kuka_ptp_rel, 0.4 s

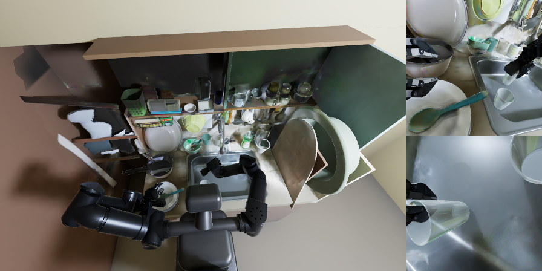R joints -78 -25 115 -97 12 61 65, 484 -167 110, 22 -33 -92, 92 38 9, 9. L joints 8 138 -46 -154 21 3 39, 293 275 292, 73 -39 -56, -62 -5 -78, 35. Camera -126 0 1343, 63 -3 -78, -7 -100 -1

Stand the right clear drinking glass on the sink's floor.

R: PTP_REL {A1 0.94, A2 0.46, A3 -0.06, A4 1.26, A5 -0.02, A6 -0.41, A7 -0.72}
R: GRIP(0.0)
L: GRIP(34.6)
